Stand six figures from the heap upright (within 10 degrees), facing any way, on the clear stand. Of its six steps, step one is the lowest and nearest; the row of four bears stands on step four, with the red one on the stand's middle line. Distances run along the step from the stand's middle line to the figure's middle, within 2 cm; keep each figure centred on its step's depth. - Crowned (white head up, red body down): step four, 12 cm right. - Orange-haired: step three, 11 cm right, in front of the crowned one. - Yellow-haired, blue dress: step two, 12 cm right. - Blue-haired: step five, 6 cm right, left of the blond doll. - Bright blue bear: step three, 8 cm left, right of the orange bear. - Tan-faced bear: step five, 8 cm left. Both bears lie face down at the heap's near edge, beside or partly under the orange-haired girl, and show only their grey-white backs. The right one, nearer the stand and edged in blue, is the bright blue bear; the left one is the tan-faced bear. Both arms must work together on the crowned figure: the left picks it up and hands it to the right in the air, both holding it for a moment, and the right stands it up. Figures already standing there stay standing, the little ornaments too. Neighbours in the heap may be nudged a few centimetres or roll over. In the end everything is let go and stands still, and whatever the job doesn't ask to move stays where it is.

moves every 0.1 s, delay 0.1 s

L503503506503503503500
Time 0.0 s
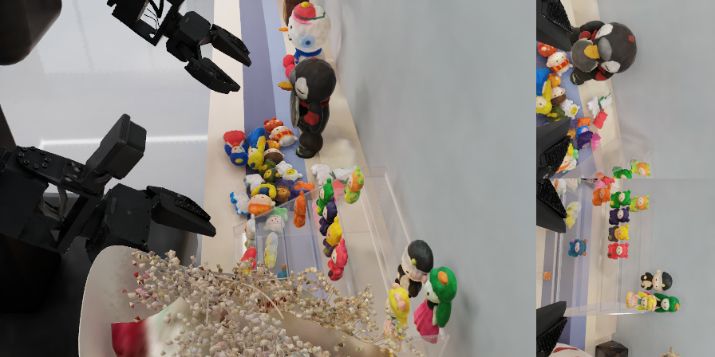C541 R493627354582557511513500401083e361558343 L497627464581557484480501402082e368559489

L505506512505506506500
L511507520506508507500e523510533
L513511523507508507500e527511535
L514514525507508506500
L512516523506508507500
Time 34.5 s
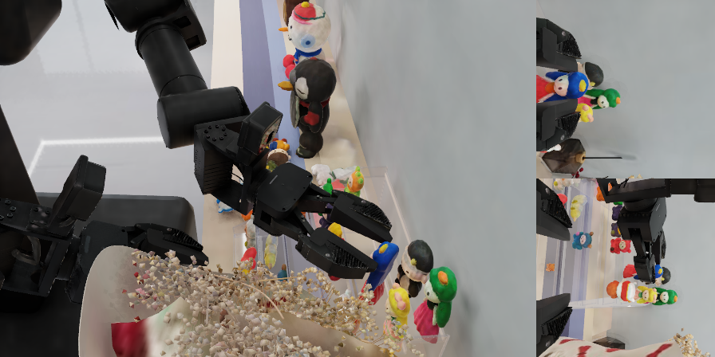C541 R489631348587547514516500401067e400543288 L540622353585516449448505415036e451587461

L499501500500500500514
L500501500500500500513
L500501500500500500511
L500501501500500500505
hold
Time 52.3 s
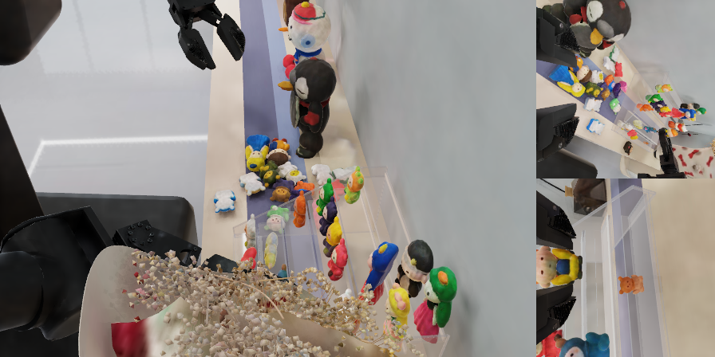C541 R519651342587546484518501598046e417570303 L484625477549556433419500441048e433514544

hold
R499501500500500500514
R499501500500500500513
R500500500500500500511
R500500500500500500505
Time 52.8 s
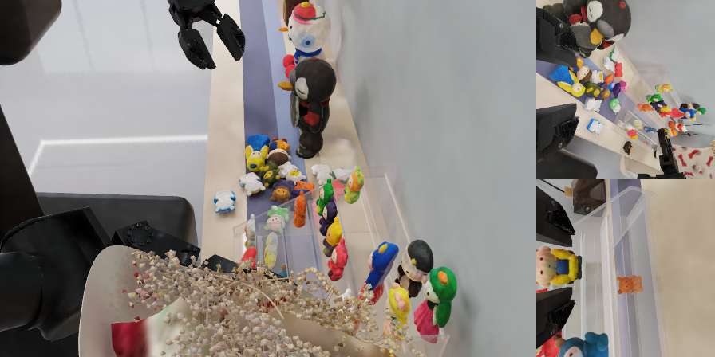C541 R519651342587546484518501598055e417570303 L484625477549556433419500441048e433514544

hold
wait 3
R494495501
R488489502
R481484508502501502500
R478482514504501503500
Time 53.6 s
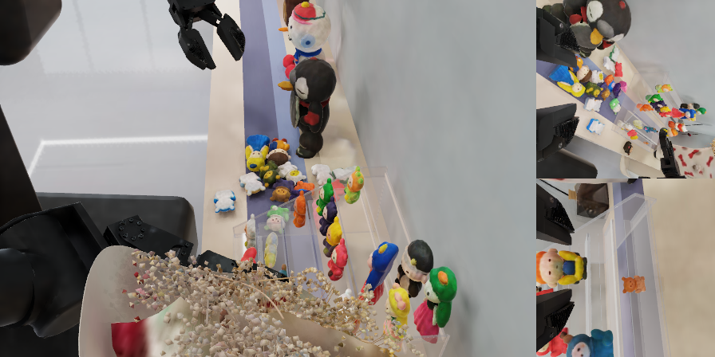C541 R516648342587546483519501598057e416569302 L484625477549556433419500441048e433514544

R479482523507501505500
R481484527509503507500
R483483531511503507500
R483484532511503507500
R484487532510504507500
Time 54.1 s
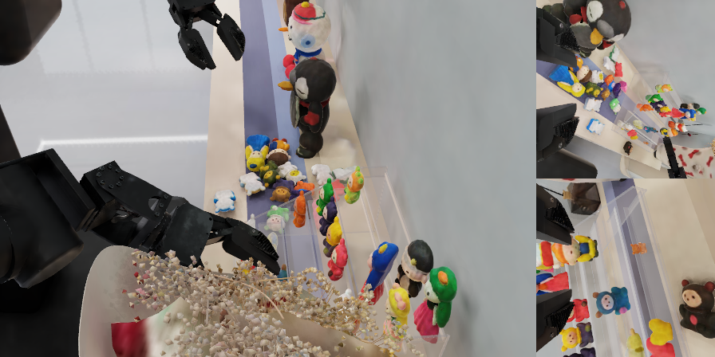C541 R506640354581557486524489596057e414566299 L484625477549556433419500441048e433514544

R486490535510504507500
R488494537510504508500
R490496537510504508500
R493498538510504507500
R494501537510504507500
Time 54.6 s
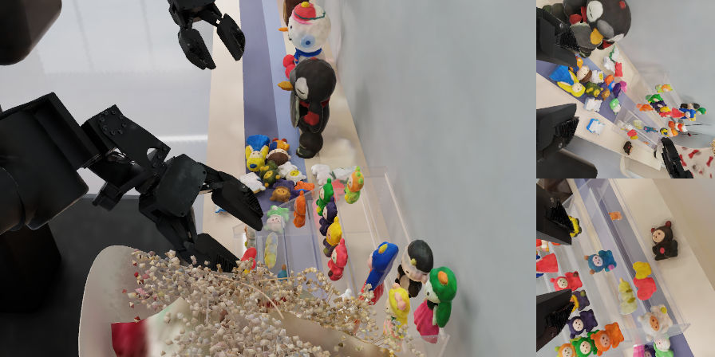C541 R500637371571569491535477591057e413571305 L484625477549556433419500441048e433514544

R495504537509504508500
R496505536509505508500e497521530
R497506536509506508494e496520533
R497509533508506508494
R498509534508506508493
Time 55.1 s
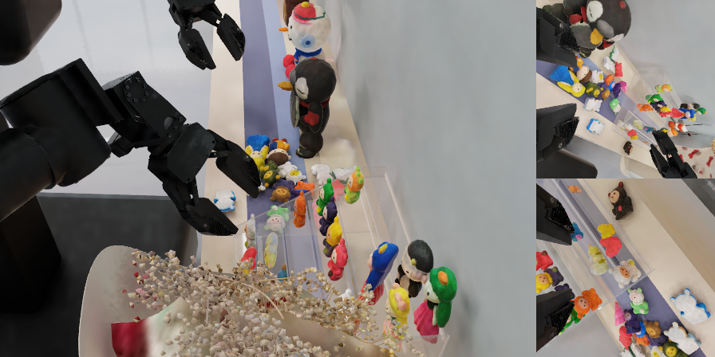C541 R497640390560580497547468582056e412581320 L484625477549556433419500441048e433514544

R498509534508506507500
R498509534508507507500
R497510534508507508500
R498510535508507508500
R498510534507507508500
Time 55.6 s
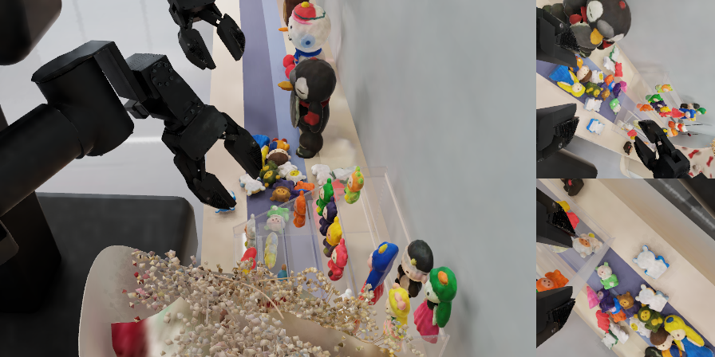C541 R495644408549587503560464571051e413588337 L484625477549556433419500441048e433514544

R498510533507507508500
R498510533508508507500
R499510533507508507500
R498511533507508507500e517503525
R498510531507508507500e520502520
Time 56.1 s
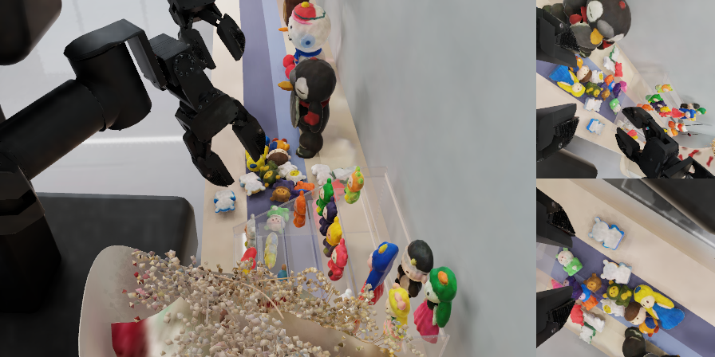C541 R494649425538592510574464557051e415591354 L484625477549556433419500441048e433514544

R500509529507508507500
R499508529507508507500
R500508524507508506500e529500509
R502507522507508506500
R504505520506507505500
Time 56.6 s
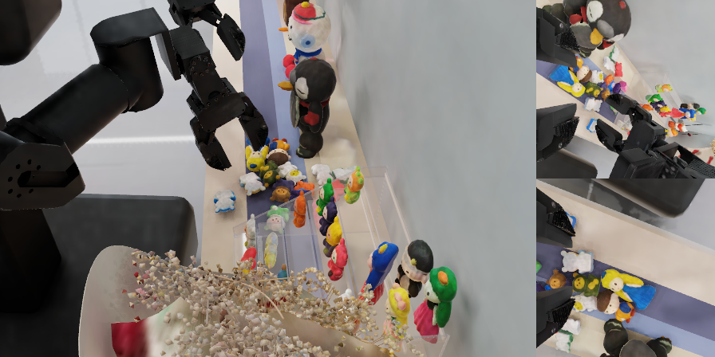C541 R493654440527594518586468539051e425591362 L484625477549556433419500441048e433514544

R503505519506508505500
R503504517506508504500
R504503515506508504500
R504503514507508504500
R506502512507508504500
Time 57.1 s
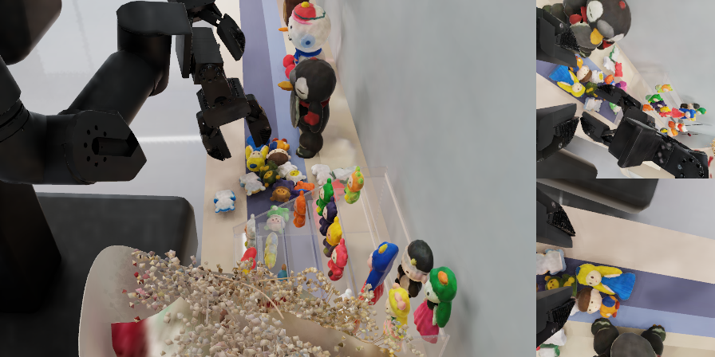C541 R493657449520594527594474521051e442588363 L484625477549556433419500441048e433514544

R504501512507508505500e524492499
R505500511507508504500
R505499510506508503500
R501500506504505503500
R506497505504505502500e499500499
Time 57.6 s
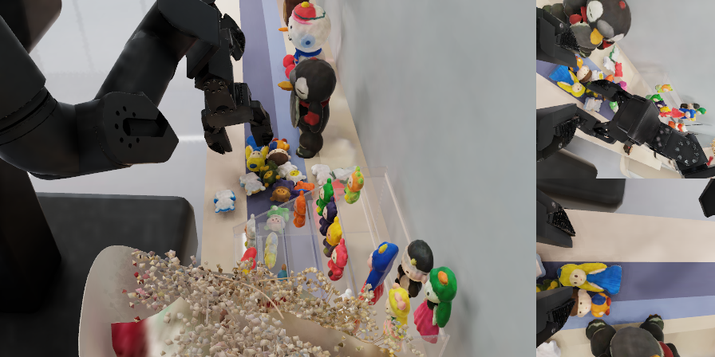C541 R493659455517592535598481504051e451585363 L484625477549556433419500441048e433514544

R501500507506507504500e492503499
R502501505505506503500e492503499
R501501505503502501500
R500502506
R501501504
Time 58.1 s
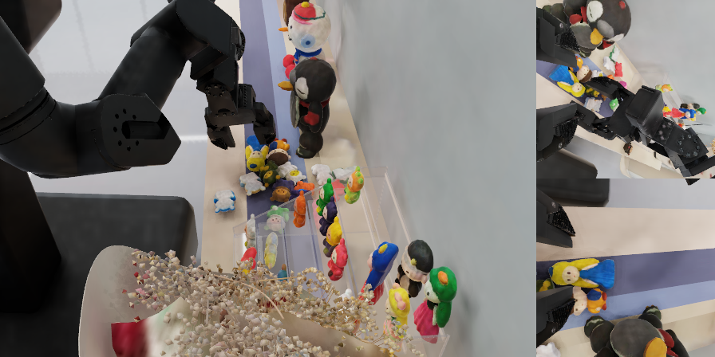C541 R494659457516590540599485495051e452585363 L484625477549556433419500441048e433514544

R504499501e510495500
Re506497500
hold
hold
hold
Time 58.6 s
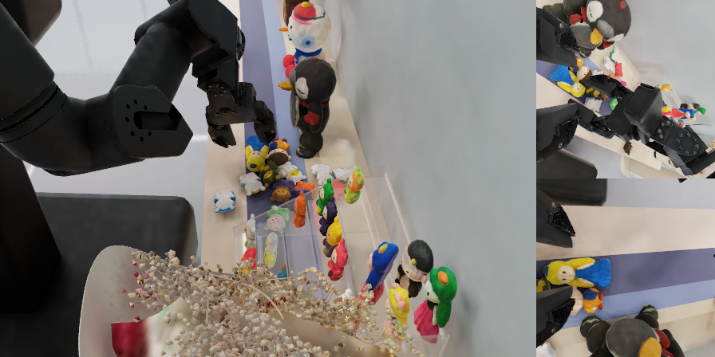C541 R494659459516590540599484496051e455584363 L484625477549556433419500441048e433514544

hold
R501503499
R502506499
R502508499
R503507499
R503507500
R502507500500501500500e509496500
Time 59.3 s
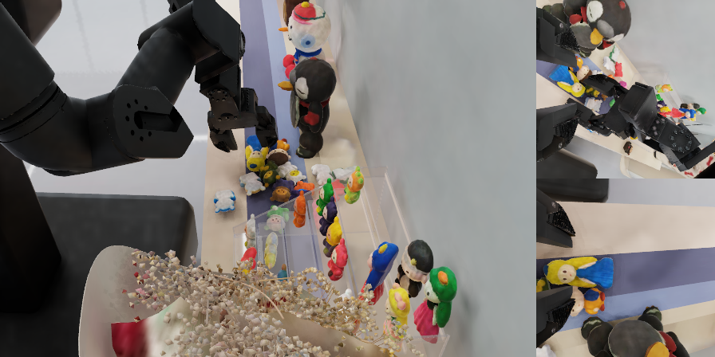C541 R495662458516590540599484496051e455584363 L484625477549556433419500441048e433514544

R503506500
R503507499
R501508500
R499507501
R501506500
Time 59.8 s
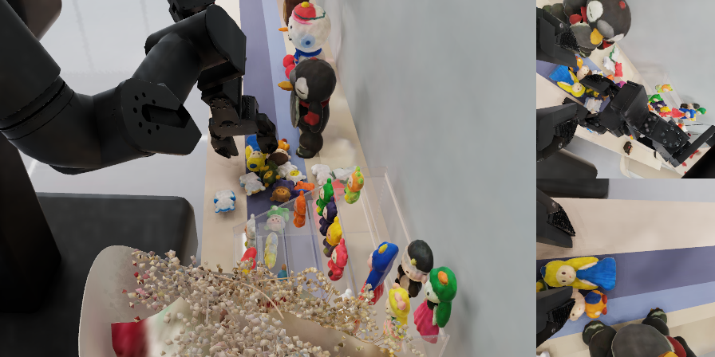C541 R496665458516590540599485495051e458582363 L484625477549556433419500441048e433514544

R501504500
R500504501
R499505501
R498502500500503500500
R495500501500506500500
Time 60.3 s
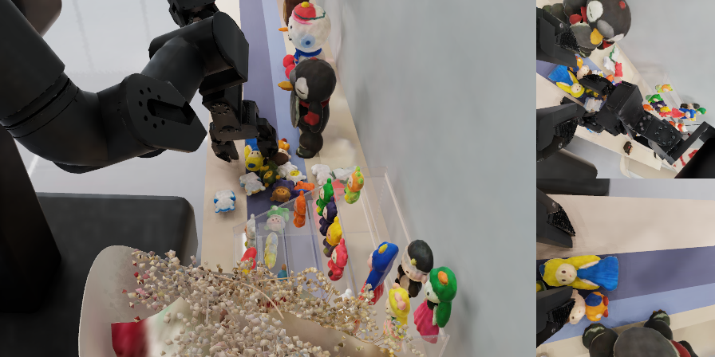C541 R496668458517590540599484494051e459582363 L484625477549556433419500441048e433514544

R496499501500504500500
R497498501500503499500
R495498501500506500500
R494499502500504501500e510494500
R497499502500504500500e511493500
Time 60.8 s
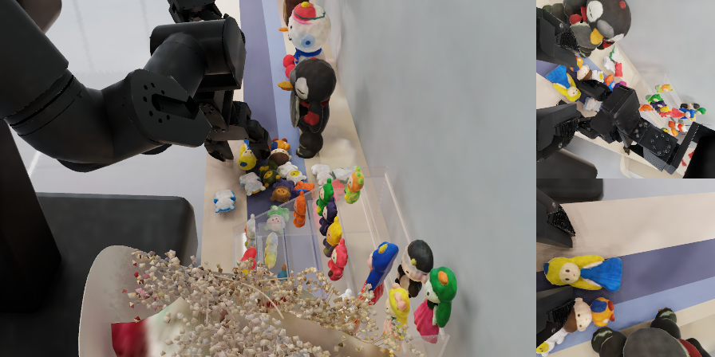C541 R492668458519590538598485485051e461581363 L484625477549556433419500441048e433514544

R500499501499505498500
R497500501499503499500
hold
R500499502
R500499502
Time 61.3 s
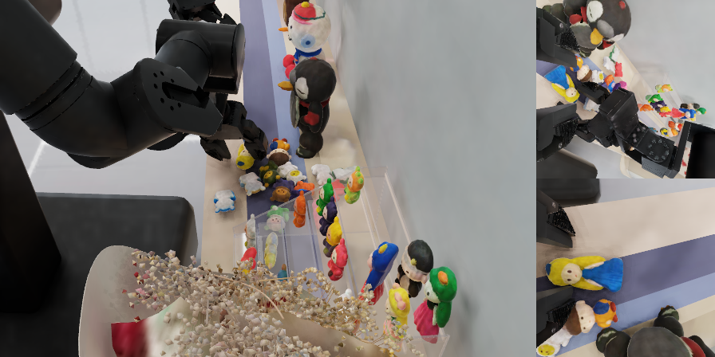C541 R491668458522590537597484480051e464579363 L484625477549556433419500441048e433514544

hold
hold
hold
R500501497500502501500
R500502493501504503500
R500503491501504503500
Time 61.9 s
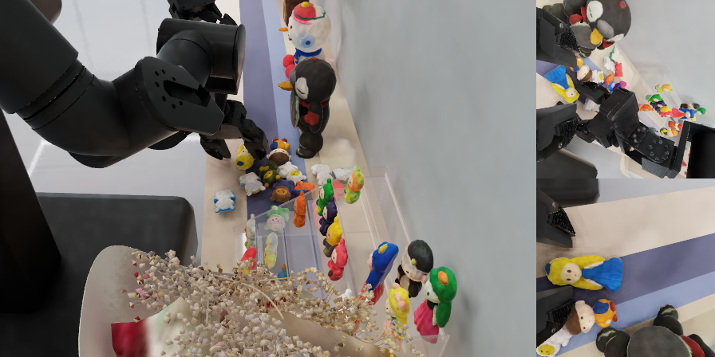C541 R491668457522590537596485478051e464579363 L484625477549556433419500441048e433514544

R501503493501503502500
hold
hold
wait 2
R499500501500500500494
R499500501500500500494
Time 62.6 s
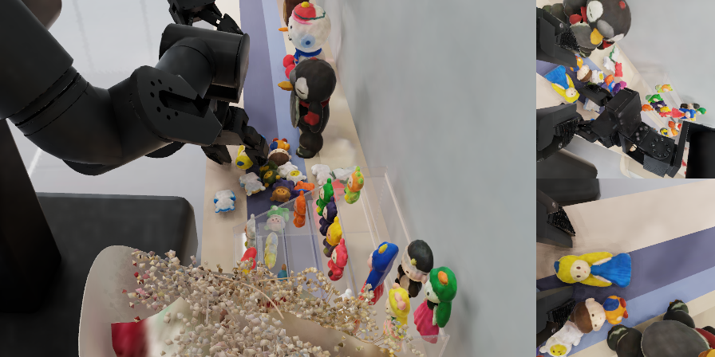C541 R492669455522590537596487475050e463579361 L484625477549556433419500441048e433514544

R499500501500500500488
R500500501500500500488
R500500500500500500488
R500501499499500500488
R501501499499500500488
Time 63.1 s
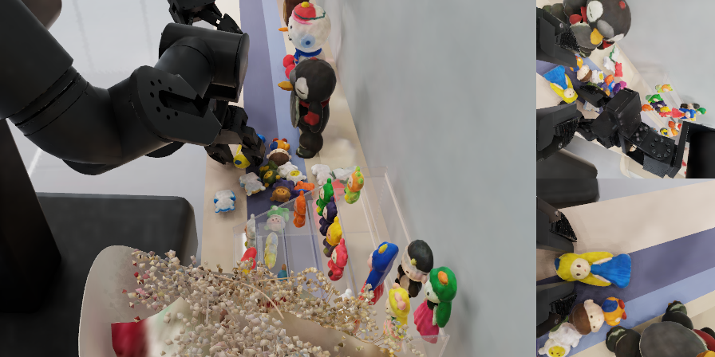C541 R491669456521590538596488475037e463579361 L484625477549556433419500441048e433514544

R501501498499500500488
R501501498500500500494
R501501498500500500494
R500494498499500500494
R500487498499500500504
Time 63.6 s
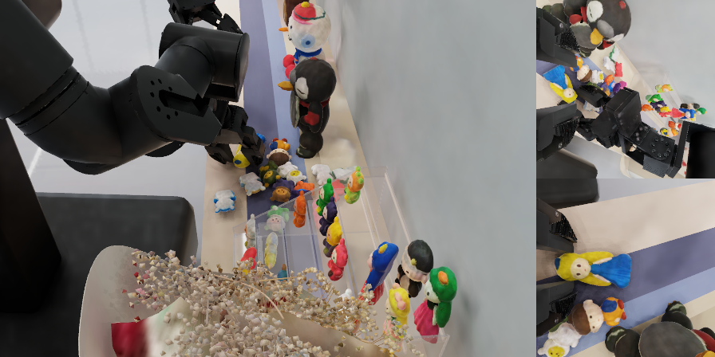C541 R491668455521590537596488475036e464579361 L484625477549556433419500441048e433514544

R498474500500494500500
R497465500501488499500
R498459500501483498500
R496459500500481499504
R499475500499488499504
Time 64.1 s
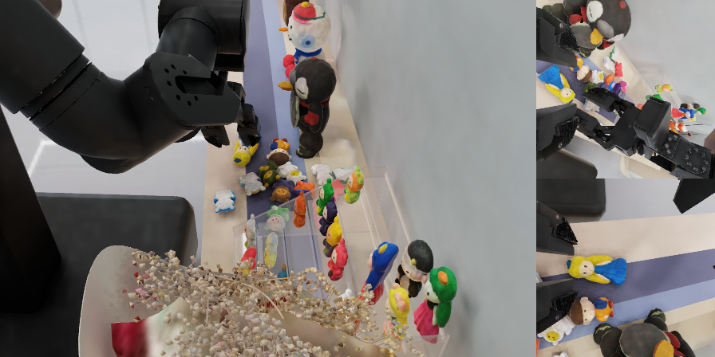C541 R489654455513590541599489492031e470574357 L484625477549556433419500441048e433514544

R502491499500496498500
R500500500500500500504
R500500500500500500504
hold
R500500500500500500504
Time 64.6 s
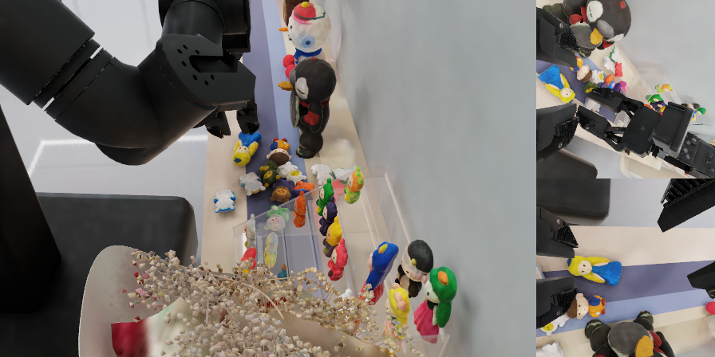C541 R489650455512590542599488499023e475570356 L484625477549556433419500441048e433514544

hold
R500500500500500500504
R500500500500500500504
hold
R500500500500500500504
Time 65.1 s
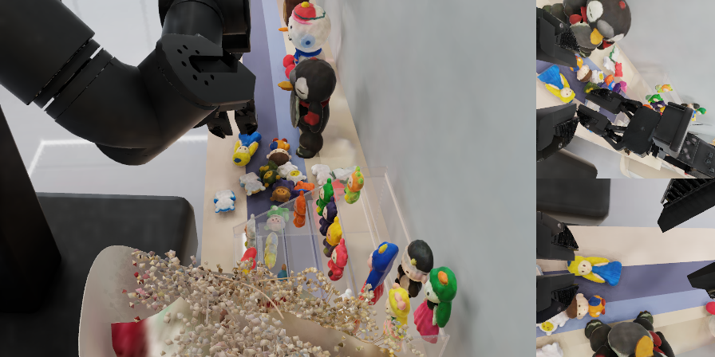C541 R489650455512590542599488499016e475570356 L484625477549556433419500441048e433514544

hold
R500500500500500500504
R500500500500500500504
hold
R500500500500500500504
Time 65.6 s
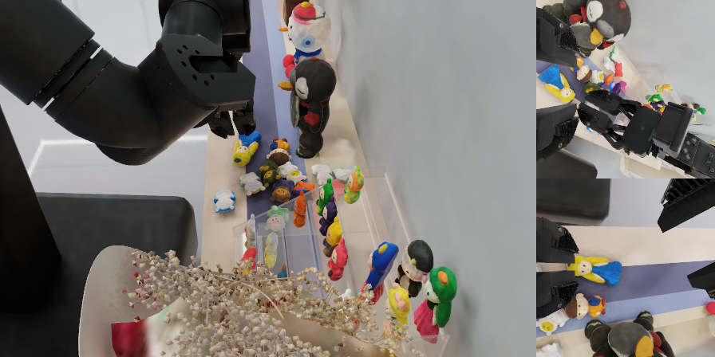C541 R489650455512590542599488499009e475570356 L484625477549556433419500441048e433514544

hold
R500500500500500500504
R500500500500500500504
hold
R500500500500500500504
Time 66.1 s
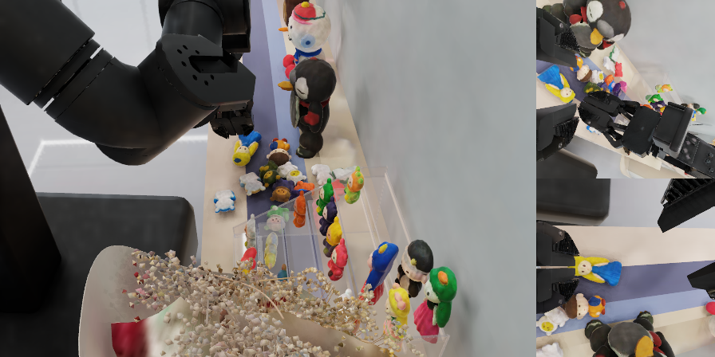C541 R489650455512590542599488499002e475571356 L484625477549556433419500441048e433514544

hold
R500500500500500500504
hold
R501505500500503501540
R501510500500506502540
R501512500500507503540
R500511501500507503525
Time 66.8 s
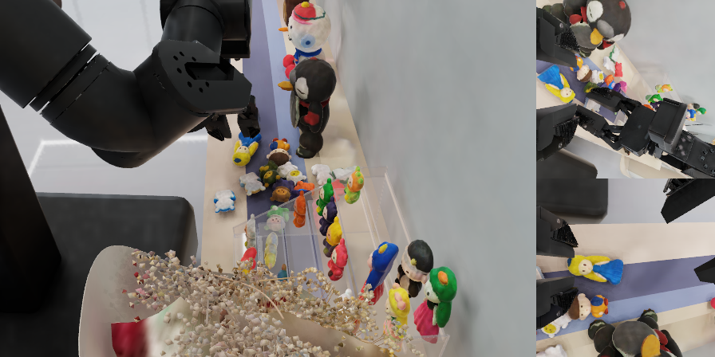C541 R489652455512590541599489494031e473572357 L484625477549556433419500441048e433514544

R501510502500508503513
R500509501500508503506
R500506500499505502500
R500506499499504502500e501499503
R501507501500505502500e500499503
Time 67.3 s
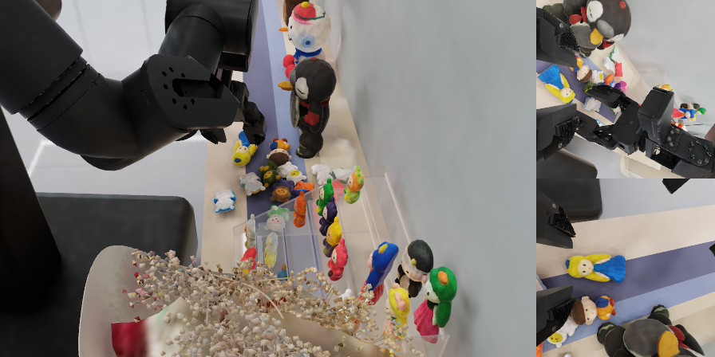C541 R489656456513591539598494482049e469576359 L484625477549556433419500441048e433514544

R504506499500504500500
R501505500
R500505501
R501504500
R499502500
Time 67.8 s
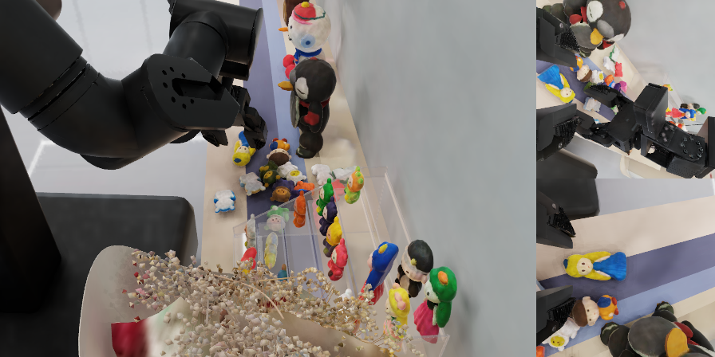C541 R490659456514591539597495478049e469576359 L484625477549556433419500441048e433514544

hold
hold
R500503501500500501500
R501506502501500502500
R502508502501499502500
R503508500501499501500
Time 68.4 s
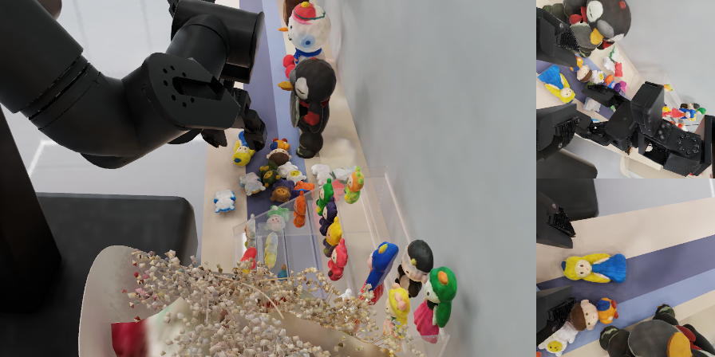C541 R490660457512591540598497478049e469576360 L484625477549556433419500441048e433514544

R502507500501500501500
R502507500
R502508499501500501500
R501508500
R502508500
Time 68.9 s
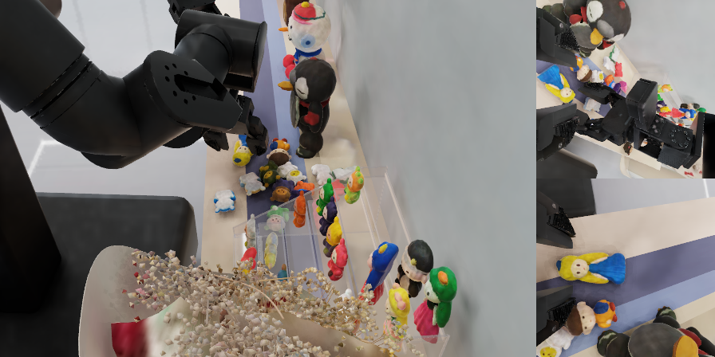C541 R490663458510590542598499479049e469575360 L484625477549556433419500441048e433514544

R502508500
R501507502
R501508502
R500508502
R499508502
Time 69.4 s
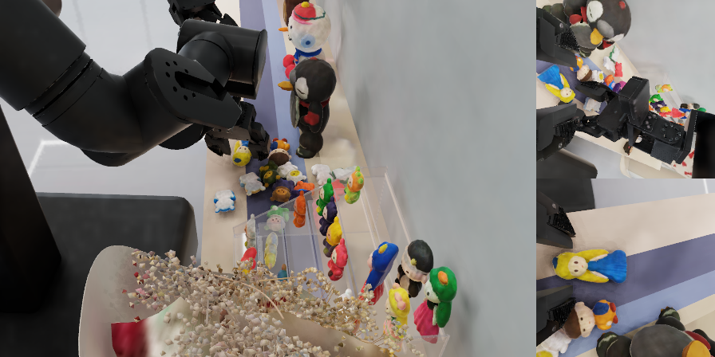C541 R491667458510590542598499479049e469576361 L484625477549556433419500441048e433514544

R500508501
R500508501
R500505500
R499502500
hold
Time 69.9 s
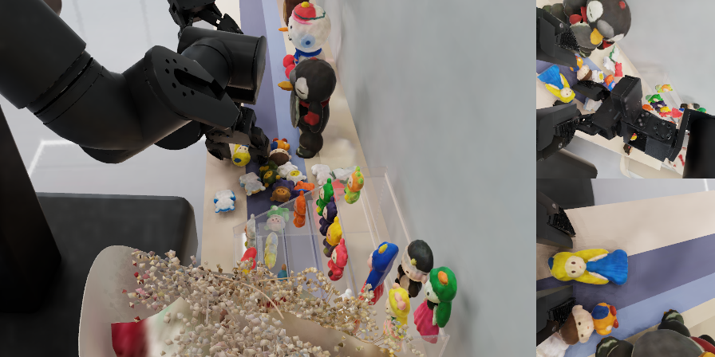C541 R491670459510590542598499479049e468576362 L484625477549556433419500441048e433514544

hold
R500500500501500501494
R500500500501500501494
R501501499500500500488
R501501499499500500488
R501501499500500500488
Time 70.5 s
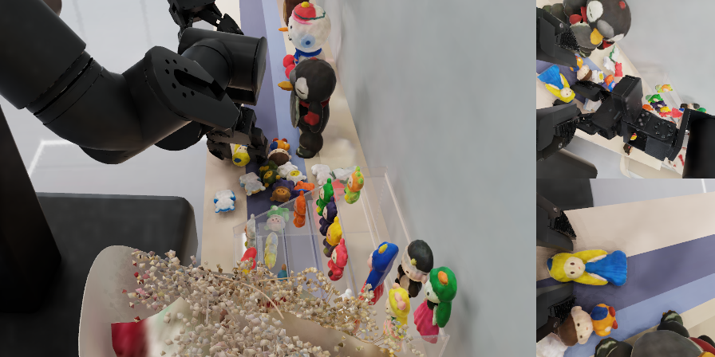C541 R491670460509590543598500479041e468576362 L484625477549556433419500441048e433514544

R500501498500500500488
R500502497499500500488
R500502497499500500494
R500502497499500500494
R500495497499500500494
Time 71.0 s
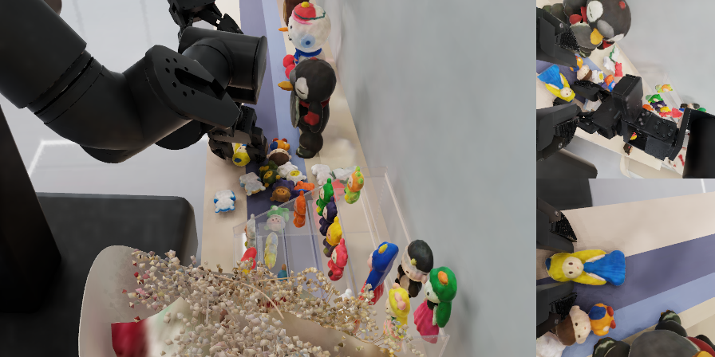C541 R491669460509590543598500479037e469575362 L484625477549556433419500441048e433514544

R499488497499500500504
R498474499500494500500
R497464501501488499500
R498458501501484499500
R496458500500481499500
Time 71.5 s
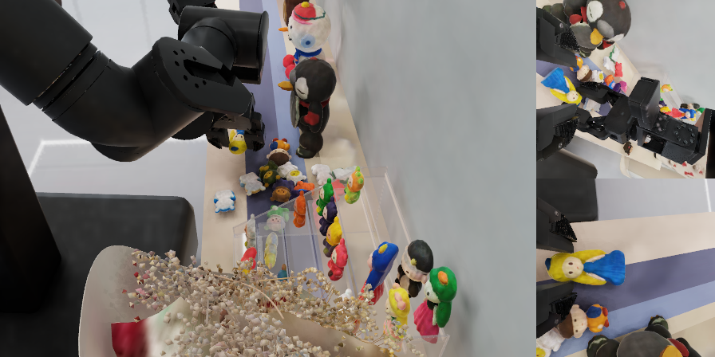C541 R489659459504590544599501490037e473572360 L484625477549556433419500441048e433514544

R500474499500488498500
R503491499500496498500
R500502497
hold
hold
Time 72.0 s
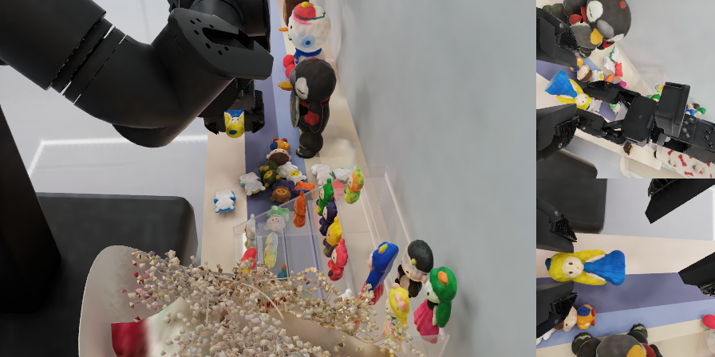C541 R488651459499590544600500503037e478567358 L484625477549556433419500441048e433514544

hold
Re490511500
Re479521500
R495499501e473526502
R495498502e471524504
R495498503e470523506
R494499503e469521508
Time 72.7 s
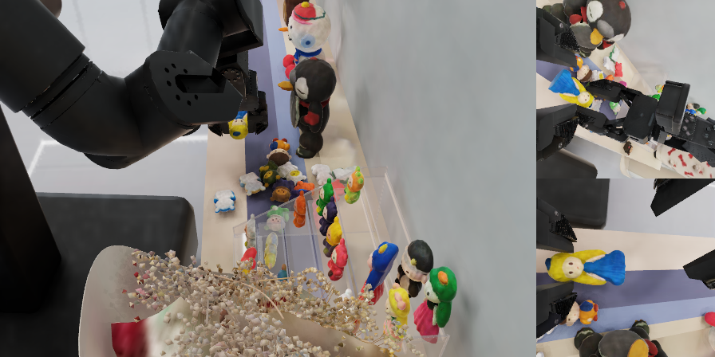C541 R490651458500590543600498504037e469576359 L484625477549556433419500441048e433514544

R493499503e469519509
R494499503e469517510
R495500503
R495501502
hold
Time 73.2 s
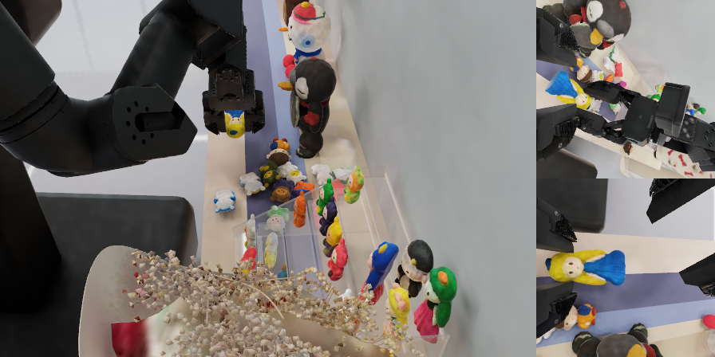C541 R488651459499590544600499504037e456584361 L484625477549556433419500441048e433514544

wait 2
R502496494507498499500
R502494487515495498500
R504493474517494497500
R504489472518494496500
R505487470518495495500
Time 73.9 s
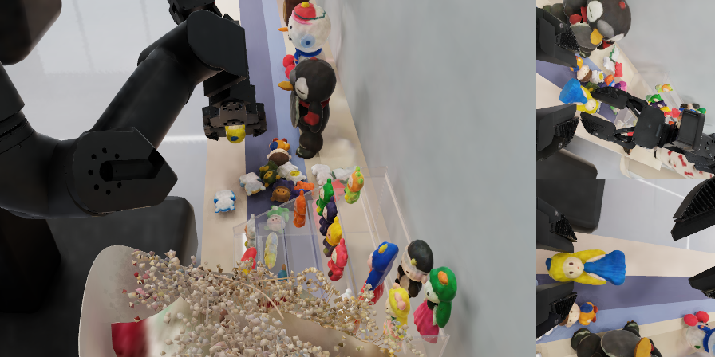C541 R489649453497580560599495511037e450585344 L484625477549556433419500441048e433514544

R505488467517496495500
R505489466517497494500
R506489466517498492500
R505493464516499491500
R504494464515500491500
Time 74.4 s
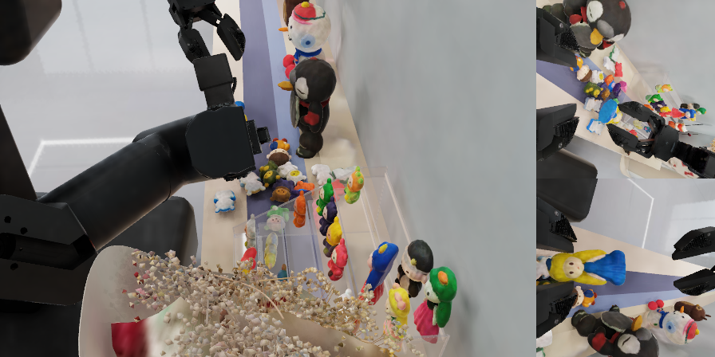C541 R491642437500557582597479514037e439580320 L484625477549556433419500441048e433514544

R504495464513501489500
R504495464512502487500
R503495463506503485500
R503496463501505484500
R503493465496505484500
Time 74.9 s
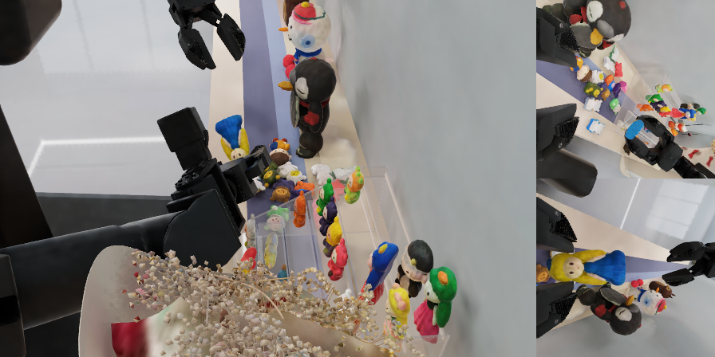C541 R493638420514539591589454506037e432574308 L484625477549556433419500441048e433514544

R501492467492504484500
R502491467490504485500
R502490468489503487500
R502490467487503488500
R502490467486503488500
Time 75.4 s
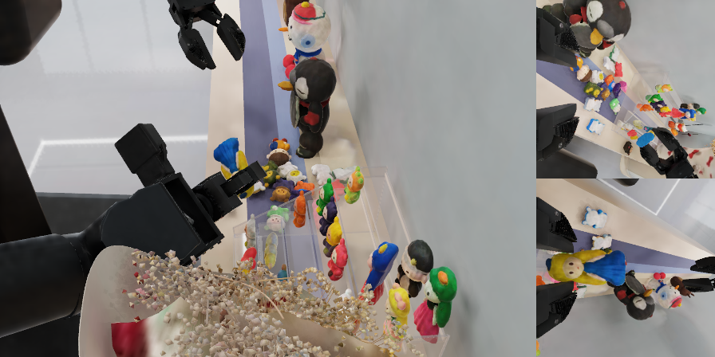C541 R495636401532547582574434510037e425561295 L484625477549556433419500441048e433514544

R501490469486502488500
R501490469486501489500
R502491468486501489500
R502492467485501489500
R501493468485501490500
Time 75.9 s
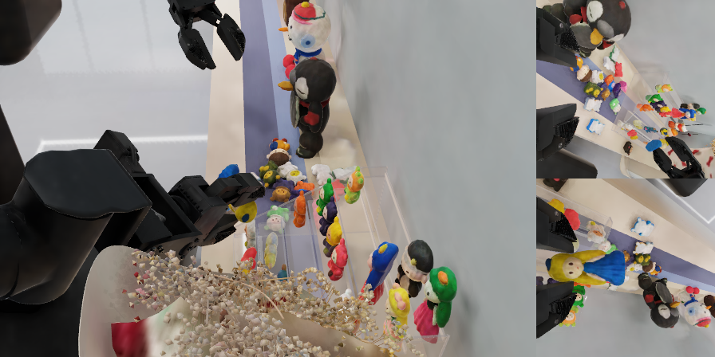C541 R497632384546559566559424527037e422545286 L484625477549556433419500441048e433514544

R502493468485500490500
R503494468484500490500
R503496467484500491500
R502498468485500491500
R503500468484499491500
